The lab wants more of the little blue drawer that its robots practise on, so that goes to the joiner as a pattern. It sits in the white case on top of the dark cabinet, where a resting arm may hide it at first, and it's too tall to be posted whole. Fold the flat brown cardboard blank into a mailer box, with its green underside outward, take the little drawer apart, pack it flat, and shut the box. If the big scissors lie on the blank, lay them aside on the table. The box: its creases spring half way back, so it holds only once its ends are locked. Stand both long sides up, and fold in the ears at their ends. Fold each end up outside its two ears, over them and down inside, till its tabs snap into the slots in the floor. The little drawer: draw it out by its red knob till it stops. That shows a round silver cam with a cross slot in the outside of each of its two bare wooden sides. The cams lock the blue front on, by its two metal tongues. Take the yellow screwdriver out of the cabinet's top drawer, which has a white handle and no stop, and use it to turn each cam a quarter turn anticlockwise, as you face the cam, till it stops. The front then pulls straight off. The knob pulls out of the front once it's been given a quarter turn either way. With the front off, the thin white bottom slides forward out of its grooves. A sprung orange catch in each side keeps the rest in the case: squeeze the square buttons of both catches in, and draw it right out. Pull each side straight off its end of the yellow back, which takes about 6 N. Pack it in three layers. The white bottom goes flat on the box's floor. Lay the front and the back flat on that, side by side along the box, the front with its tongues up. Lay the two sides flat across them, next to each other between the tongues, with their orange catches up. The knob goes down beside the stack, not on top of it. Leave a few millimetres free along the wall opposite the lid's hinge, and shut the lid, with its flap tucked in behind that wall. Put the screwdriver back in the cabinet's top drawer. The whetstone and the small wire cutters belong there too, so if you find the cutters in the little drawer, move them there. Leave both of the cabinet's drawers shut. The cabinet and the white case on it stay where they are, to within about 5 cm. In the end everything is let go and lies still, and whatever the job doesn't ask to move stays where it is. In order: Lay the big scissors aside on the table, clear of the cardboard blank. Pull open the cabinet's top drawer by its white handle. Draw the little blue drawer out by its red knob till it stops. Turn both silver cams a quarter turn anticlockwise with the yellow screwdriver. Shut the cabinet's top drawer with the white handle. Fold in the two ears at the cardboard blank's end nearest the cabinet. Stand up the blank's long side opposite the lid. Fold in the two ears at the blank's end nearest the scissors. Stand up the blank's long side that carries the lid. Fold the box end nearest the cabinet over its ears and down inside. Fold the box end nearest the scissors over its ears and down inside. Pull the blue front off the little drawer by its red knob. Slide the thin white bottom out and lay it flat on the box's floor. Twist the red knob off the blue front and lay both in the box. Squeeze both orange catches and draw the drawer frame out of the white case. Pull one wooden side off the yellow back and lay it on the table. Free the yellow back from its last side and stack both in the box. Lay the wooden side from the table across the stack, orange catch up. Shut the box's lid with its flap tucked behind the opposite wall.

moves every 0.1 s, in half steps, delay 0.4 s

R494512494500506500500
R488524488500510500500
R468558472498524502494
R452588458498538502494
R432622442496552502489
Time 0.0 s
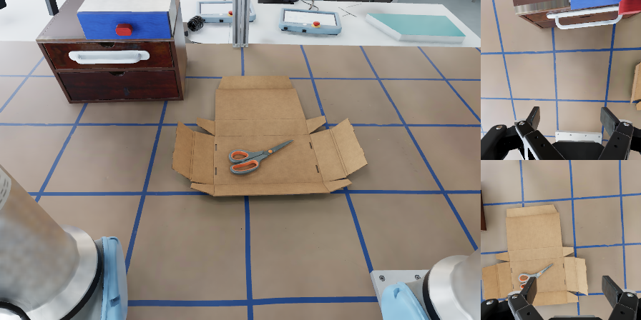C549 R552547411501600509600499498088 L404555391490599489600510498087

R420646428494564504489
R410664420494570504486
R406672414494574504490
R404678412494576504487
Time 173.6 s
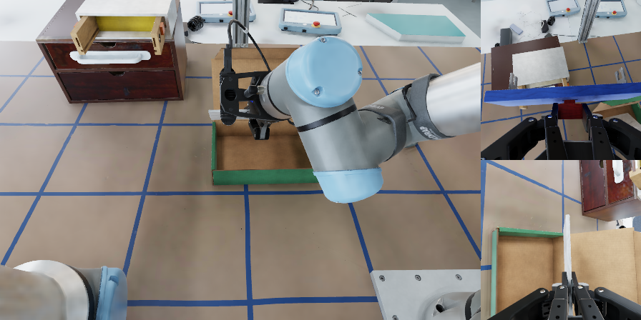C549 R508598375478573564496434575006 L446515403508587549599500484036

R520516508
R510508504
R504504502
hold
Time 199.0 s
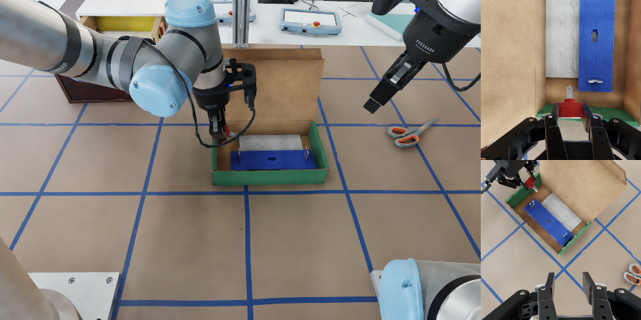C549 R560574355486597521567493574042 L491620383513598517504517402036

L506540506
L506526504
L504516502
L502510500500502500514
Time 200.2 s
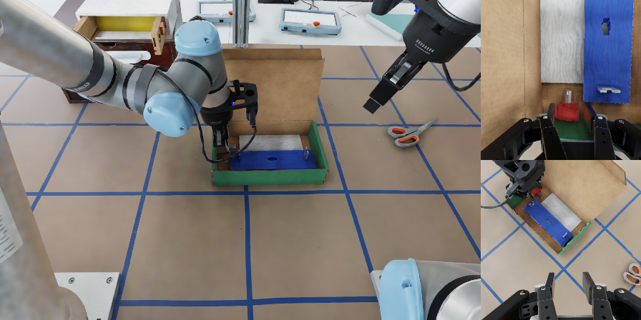C549 R560574356486597521567493574042 L493632385513598517504517402046

hold
hold
hold
hold
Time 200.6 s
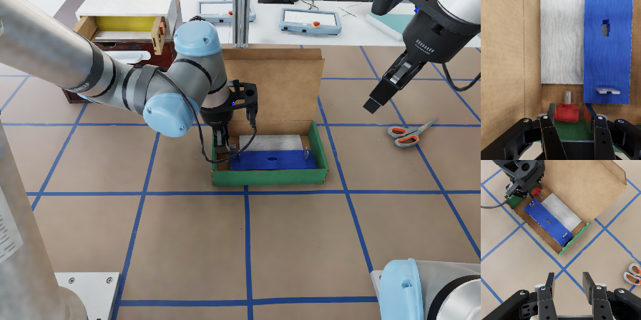C549 R560574356486597521567493574042 L493632385514598517504517402046

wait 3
L498484496
L496468494
L488432486
L484400482
L464378482502488498500
L446366482504478494500
L412358486506456488500
L382356486508438482500
L360356488510424478500
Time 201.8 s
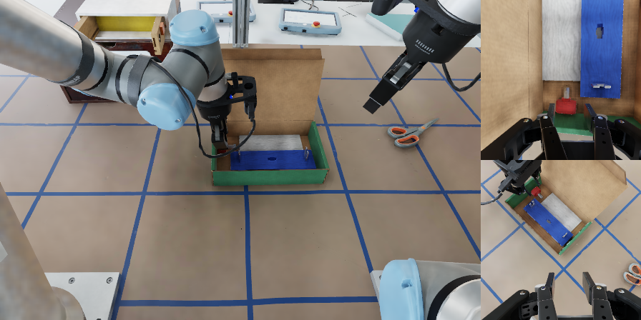C549 R560574356486597521567493574042 L491626384513598517504517401046

L346354488510416476500
R486496504502504502500 L338354488510412474500
R474492508504508502500 L336354488510410474500
R436480518508520506500 L336360500510408474500
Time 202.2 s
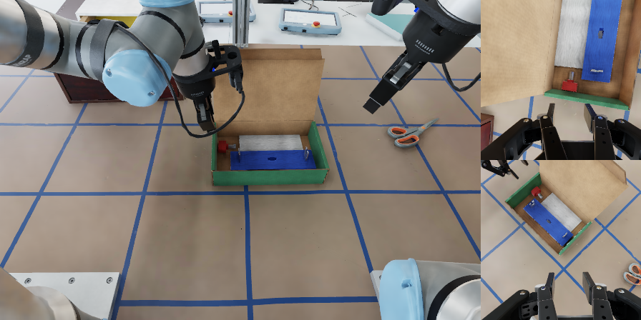C549 R560574355486597521567493574042 L482609383514597522520519404046

R404470530510530508500 L336368510510408474500
R366458542514544510500 L340386534510412476500
R338450550516554512500 L344400558510416476500
R318444556518560514500 L348420590510420478500
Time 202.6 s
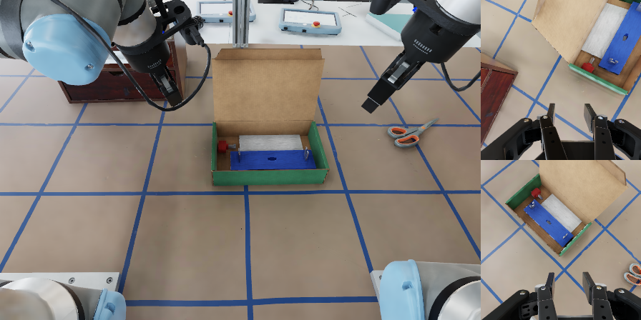C549 R558573356486597522568493573042 L463591382515594531555519418046

R306440558518564516500 L350438618510424478500
R300440560520566516500 L350452640510426478500
R298438560520566518500 L350462656510426478500
R298440562520566518500 L356468656510430480500
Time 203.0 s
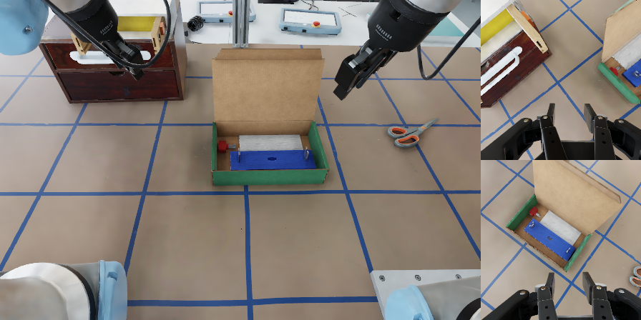C549 R544569360487595529579493561042 L443577385511591540582514445046

R298442564520566518500 L364472652510432480500
R304452574518558516500 L388478626508444484500
R308460582516552512500 L412484600506456488500
R316476600512536508500 L442490566504472492500
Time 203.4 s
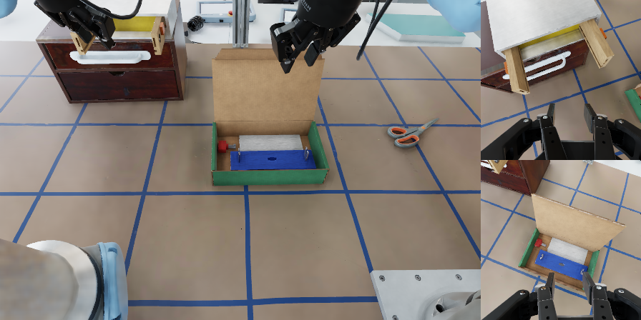C549 R522562368491592539593494537042 L426570401505589546596508474046

R324488612508524506500 L464494540502484496500
R330500626504512504500 L480496522502492498500
R336508636502506502500 L490498512
R340514642 L494498508
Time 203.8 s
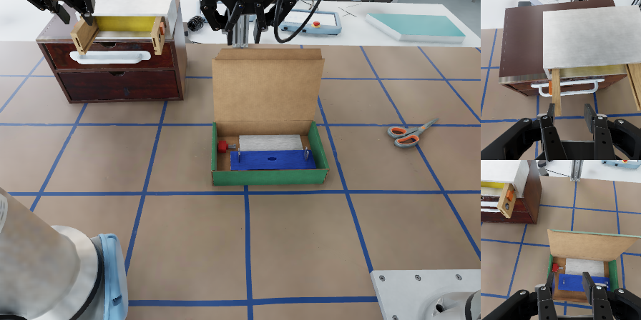C549 R498556376496588547599498512042 L412567416500587549600501499046

R342516646 L498498504
R352522642 L498500504
R362524636
R392544620
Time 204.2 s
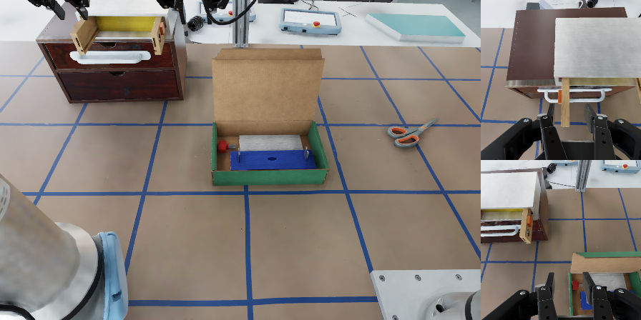C549 R478555391498587550600500504042 L409567420498587550600500504046

R420562604
R450568582
R472570564
R484550542
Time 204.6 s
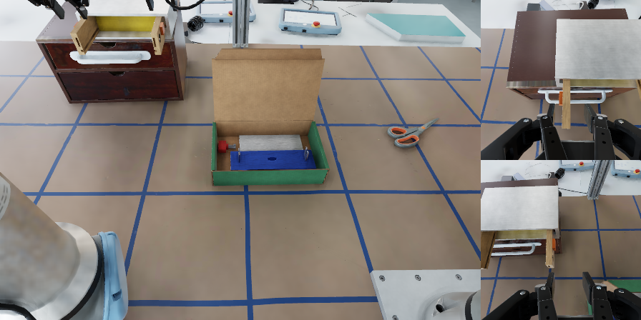C549 R460557408498587550600500504042 L408567420498586550600500504046

R492534526
R494520514
R496510508
R498506504
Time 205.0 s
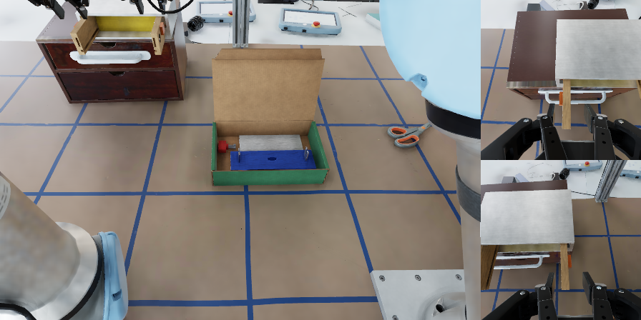C549 R452564419498587550600500504042 L408567420498586550600500504046

R498502504
hold
hold
hold
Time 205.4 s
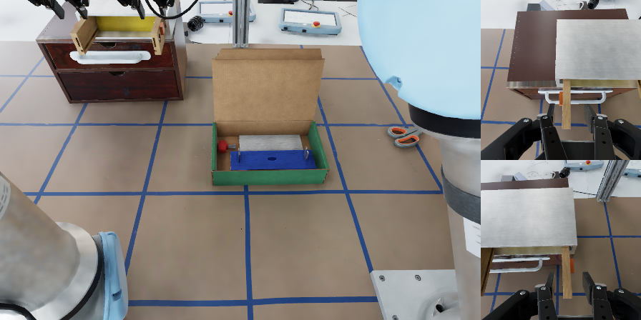C549 R452567421498587550600500504042 L408567420498586550600500504046

hold
hold
hold
R500510504 L500510504
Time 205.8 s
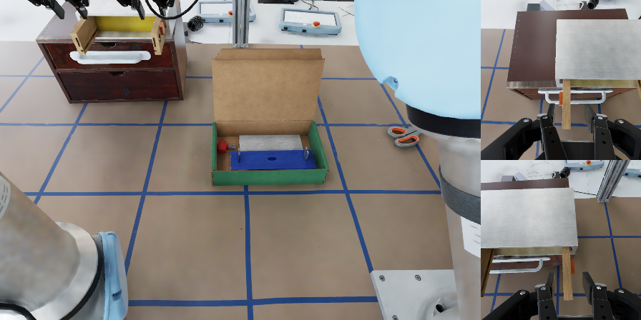C549 R452567421498587550600500504042 L408567420498586550600500504046

R498522510 L498520510
R496544522 L496542522
R494564530 L494562534
R496566532 L496562534
R496560530 L496558532
R498550524 L496548526
R498540520 L498540522
R500528514 L498528516
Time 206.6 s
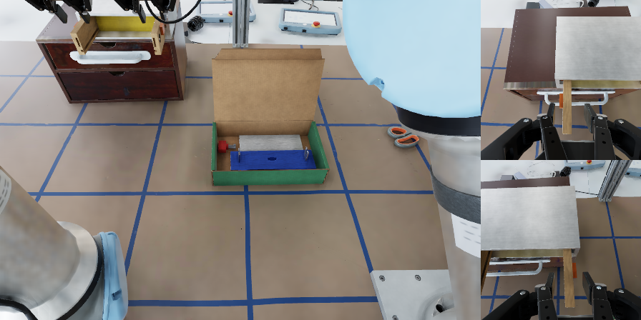C549 R451571424498587550600500504042 L408571422498586550600500504046

R500520508 L498518510
R500512504 L498510506
R500508502 L500506504
R500506500500500500460 L500504502500500500460
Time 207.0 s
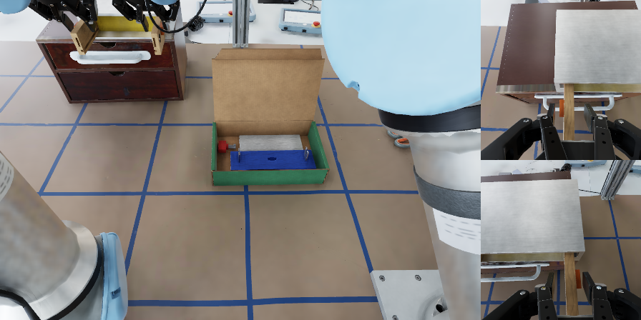C549 R451577427498587550600500504042 L408576425498586550600500504046

R500504500500500500460 L500502502500500500460
R502502500500500500460 L500502502500500500460
R502502498
R502500500500500500466 L500500500500500500471
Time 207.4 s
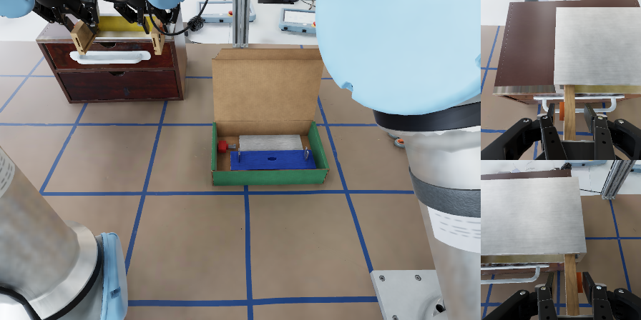C549 R451579428498587550600500504042 L408578426498586550600500504046

R500500498500500500481 L500500500500500500484
R500500498500500500485 L500500500500500500485
R500500498500500500485 L500500500500500500485
R500500498500500500485
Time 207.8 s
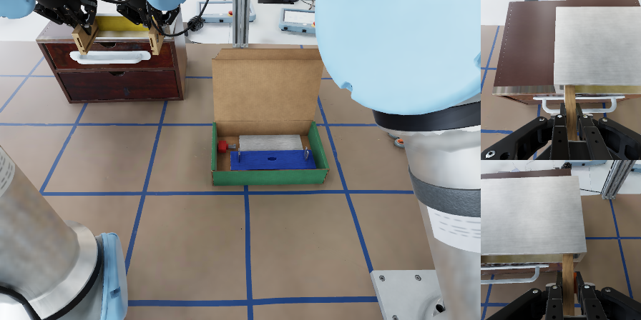C549 R451579428498587550600500504019 L408579427498586550600500504015

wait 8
R502498498 L500498500
R502496498
R502496494 L500496494
R502496490 L500496488
R502496482 L500496482
R502496474 L500496476
R500496470 L500496474
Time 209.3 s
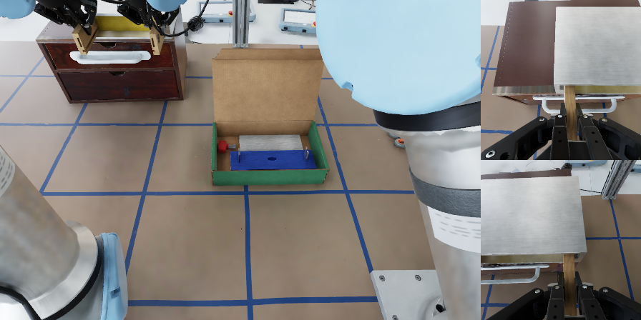C549 R451579428498586550600500504015 L408579427498586550600500504015

R500496468 L500498472
R500496476 L500498478
R500496482 L500498484
R498496488 L500498492
